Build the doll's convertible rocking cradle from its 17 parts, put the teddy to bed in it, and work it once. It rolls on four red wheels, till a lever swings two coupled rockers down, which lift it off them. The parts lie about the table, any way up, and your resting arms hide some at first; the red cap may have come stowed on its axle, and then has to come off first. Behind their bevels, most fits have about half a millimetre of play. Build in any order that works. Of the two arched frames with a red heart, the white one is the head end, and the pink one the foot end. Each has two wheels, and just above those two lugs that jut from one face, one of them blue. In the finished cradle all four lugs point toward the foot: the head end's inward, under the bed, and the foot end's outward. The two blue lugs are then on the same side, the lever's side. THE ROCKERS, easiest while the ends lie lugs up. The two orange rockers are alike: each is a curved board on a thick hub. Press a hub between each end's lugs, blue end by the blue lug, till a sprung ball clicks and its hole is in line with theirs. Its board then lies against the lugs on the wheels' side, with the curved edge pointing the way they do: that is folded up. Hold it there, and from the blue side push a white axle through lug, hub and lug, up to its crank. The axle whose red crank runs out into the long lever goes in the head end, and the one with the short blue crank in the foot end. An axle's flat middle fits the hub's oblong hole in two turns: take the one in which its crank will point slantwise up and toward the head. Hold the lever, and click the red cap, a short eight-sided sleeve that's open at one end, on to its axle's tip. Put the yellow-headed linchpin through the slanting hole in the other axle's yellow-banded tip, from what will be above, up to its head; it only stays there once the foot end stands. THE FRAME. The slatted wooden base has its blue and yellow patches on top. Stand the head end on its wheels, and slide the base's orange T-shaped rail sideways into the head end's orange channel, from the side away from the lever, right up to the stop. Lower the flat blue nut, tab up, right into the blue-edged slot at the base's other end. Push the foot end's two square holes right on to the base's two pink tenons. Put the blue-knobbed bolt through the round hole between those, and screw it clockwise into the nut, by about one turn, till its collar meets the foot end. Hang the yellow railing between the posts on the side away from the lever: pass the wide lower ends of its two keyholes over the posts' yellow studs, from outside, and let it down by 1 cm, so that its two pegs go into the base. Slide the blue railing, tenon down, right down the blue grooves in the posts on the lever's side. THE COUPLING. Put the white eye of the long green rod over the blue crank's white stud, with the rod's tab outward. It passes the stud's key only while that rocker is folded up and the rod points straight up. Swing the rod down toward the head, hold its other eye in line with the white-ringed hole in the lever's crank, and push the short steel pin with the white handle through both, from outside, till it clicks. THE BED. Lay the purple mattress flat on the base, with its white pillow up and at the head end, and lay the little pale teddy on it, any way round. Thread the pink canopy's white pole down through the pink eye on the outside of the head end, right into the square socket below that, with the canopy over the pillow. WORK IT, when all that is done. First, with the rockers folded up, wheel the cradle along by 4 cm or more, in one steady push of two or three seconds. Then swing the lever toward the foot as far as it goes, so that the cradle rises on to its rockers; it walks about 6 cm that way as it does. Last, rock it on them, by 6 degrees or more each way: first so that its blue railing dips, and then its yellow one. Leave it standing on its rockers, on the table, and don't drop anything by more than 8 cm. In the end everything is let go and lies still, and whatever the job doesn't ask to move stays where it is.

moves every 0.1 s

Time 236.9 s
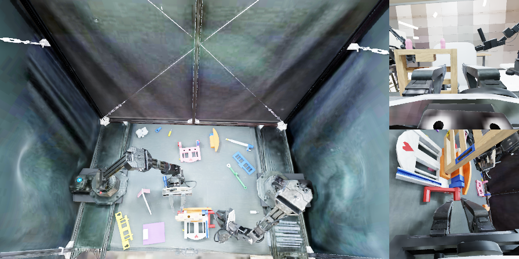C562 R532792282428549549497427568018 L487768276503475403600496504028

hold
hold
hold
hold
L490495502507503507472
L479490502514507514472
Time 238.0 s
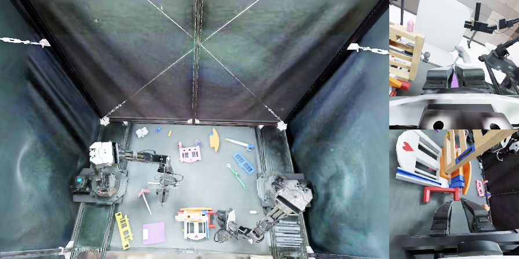C562 R532792282428549549497427568018 L466764282497526403590543509000

L448511525535486525500
L452517529534480521500
L456520531533477519500
L469527529530472517500
L481531525527470515500
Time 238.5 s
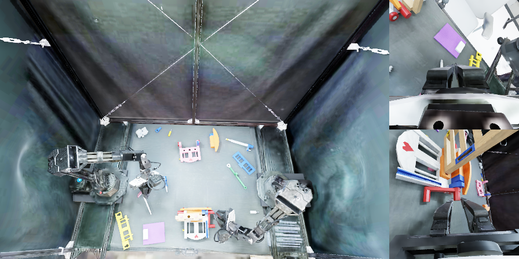C562 R532792282428549549497427568018 L448771295510570429561552560000

L502539515523466514500
L519545505521464514500
L534546493516461509500
L542545485513460503500
L544538478509464494500
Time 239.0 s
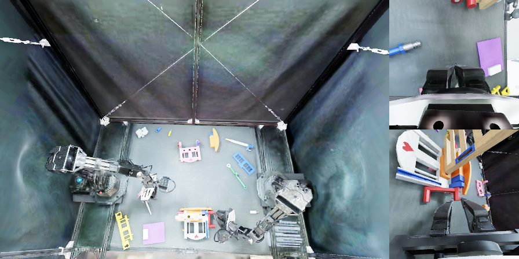C562 R532792282428549549497427568018 L457787295528587460510539591000

L544531473507470487500
L539521467509486478500
L535513463513499471500
L527501455506499469500
L521492450497493470500
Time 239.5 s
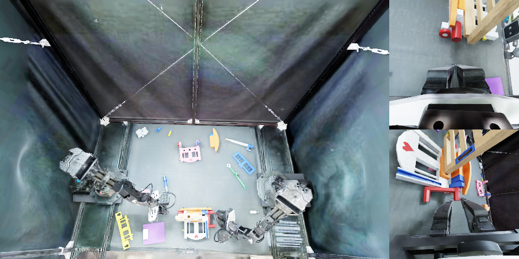C562 R532792282428549549497427568018 L475794278566572479498530595000

L524492464494494479500
L529494480495497487500
L530497497498497494500
L525497500500499496500
L519499501
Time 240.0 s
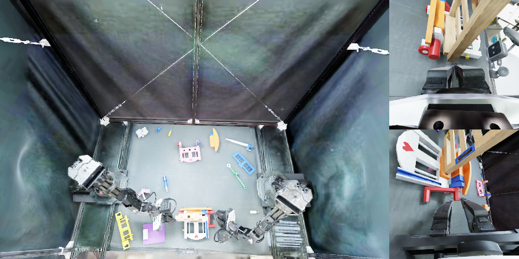C562 R532792282428549549497427568018 L485792270576561479498535594000

L518499501
L517499501
L518499502
L519498502
L523496505500498498500
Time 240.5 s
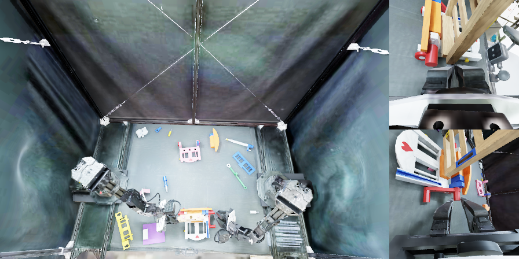C562 R533792281428549549497427568018 L489794268575562477501534594000

L523496507499497498500
L524493510499497497500
R498500500 L523491513499496496500
L514495507500498497500
L511496504500498497500
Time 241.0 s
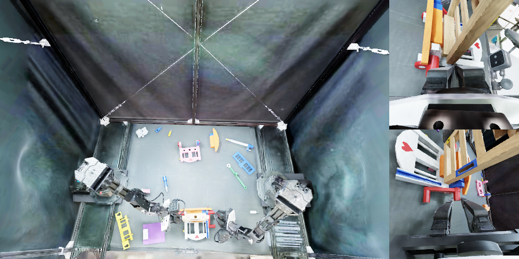C562 R533792281428549549497427568018 L493793270575562477499535594000

L508496505500498497500
L507496504500499497500
L507496504500499497500
L507496504
L507496504
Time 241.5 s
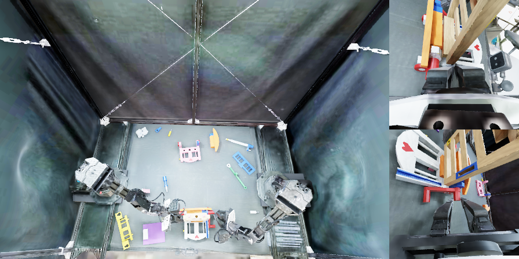C562 R533792281428549549497427569018 L494793270576561478500535594000

L505497503
L503498502
L503498503
L503498503
L502499502
L502499502
L502499502
L502498502
L502498502
L502499502
L502498502
L502498502
L493498502
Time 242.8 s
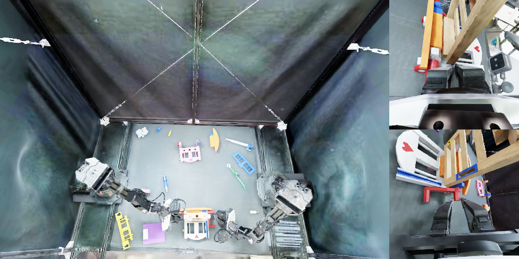C562 R533792281428549549497427569018 L495793270577560478500535594000

L484499501
L470499499
L458500496
L453502491501503501500
L454504488501504502500
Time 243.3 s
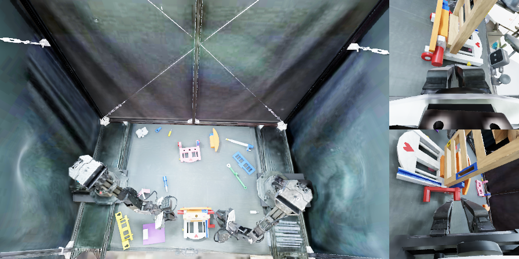C562 R532792282428549549498427569018 L485791272579558481496536593000

L464505490501504502500
L472505492501504502500
L480506493502504502500
L484506493502504503500
L487506493502504503500
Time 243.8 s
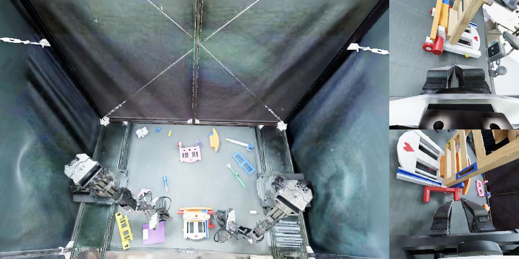C562 R532792282428549549498427569018 L480791272579558481496536593000

L487506493502505503500
L487506492501505502500
L487506492501505502500
L490505493501503502500
L494503497
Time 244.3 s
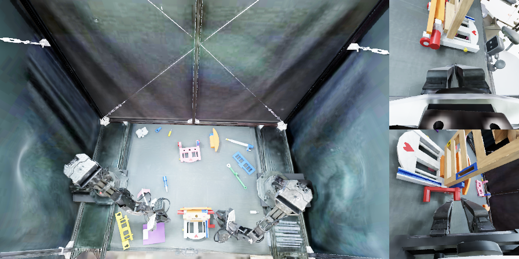C562 R532792282428549549498427569018 L478792270578559479498535593000

L497502500
hold
hold
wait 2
R500500500500500500517
R500500500500500500517
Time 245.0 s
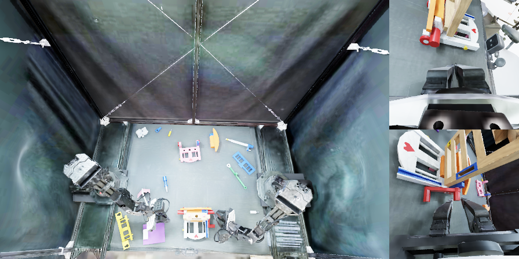C562 R533792281427549549497427568025 L477792270577560479498535594000

R500500500500500500514
R499499502
R499500502
R499499502
R499500502
R509493495
R519487489
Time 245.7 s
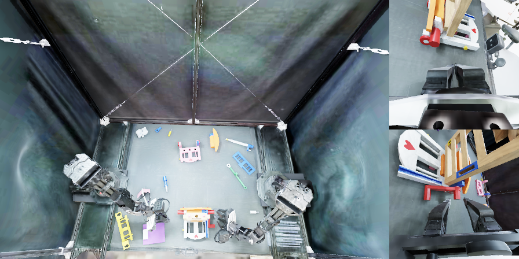C562 R534791281428549550497427568033 L477792270577560479498535594000

R522483483
R522483482
R514488489
R506492494
R501495497
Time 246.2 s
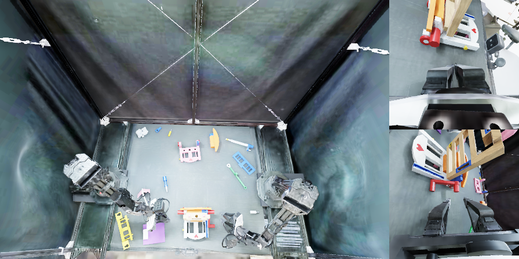C562 R541787277428548550497426568033 L477792270577560479498535594000

R499496497
R499496497
R499496497
R500497498
hold
hold
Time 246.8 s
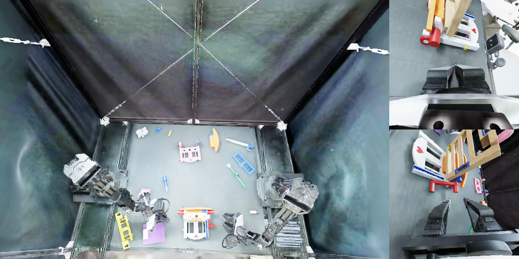C562 R541786276428549549497427568033 L477792270577560479498535594000

hold
hold
R499499514501496495528
R499499528502492490528
R498500550503488484516
R498501564504486480500
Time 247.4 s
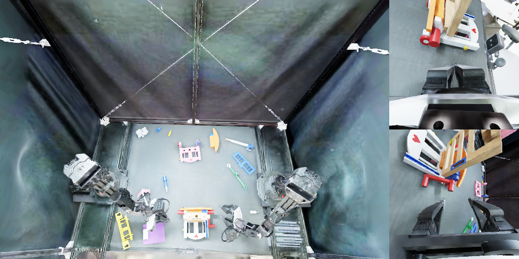C562 R540785285429557541479427565060 L477792270577560479498535594000

R499502570505485478500
R501503569504485478500
R502504562503487480500
R503505555502489482500
R504506546502490484500
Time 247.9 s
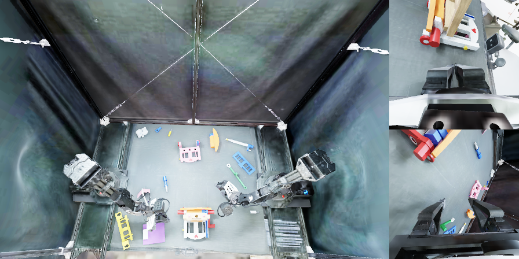C562 R539783312440574531443434549060 L477792270577560479498535594000

R504507541501492485500
R504507537500493486500
R502505535499494487500
R499502534499495489500
R498502533499496489500
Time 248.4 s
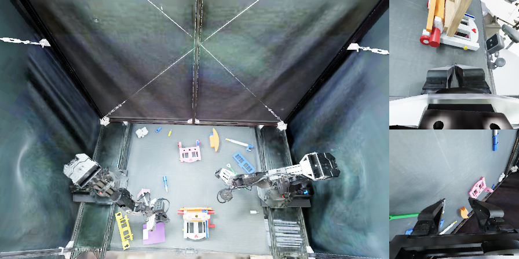C562 R540784327452583527425445536060 L477792270577560479498535594000

R497502536499495488500
R498503540500494487500
R499503548500492484500
R499504555501490481500
R499503561501489479500
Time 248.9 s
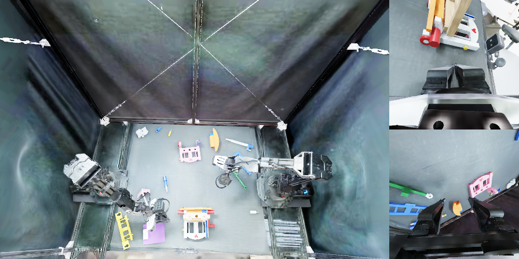C562 R540783348470592525408466517060 L477792270577560479498535594000

R499504564502488478500
R499503566502487478500
R499503566502487477500
R499509553502490482500
R500515540501493487500
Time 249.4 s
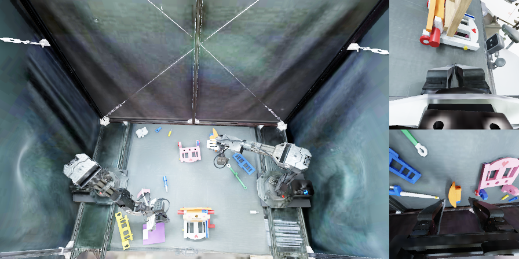C562 R539783374495597526400496496060 L477792270577560479498535594000

R500517524500497494500
R500517513
R500512507
R500509504
R501506503
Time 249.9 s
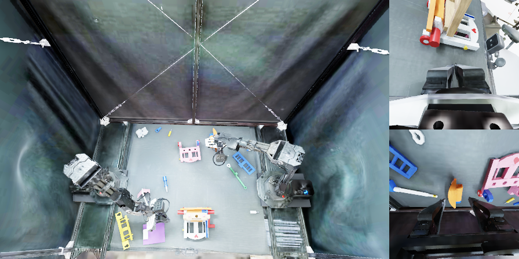C562 R539786378498597526400499494060 L477792270577560479498535594000

R501506503
R501506503
R501506503
R501504502
R500501502
hold
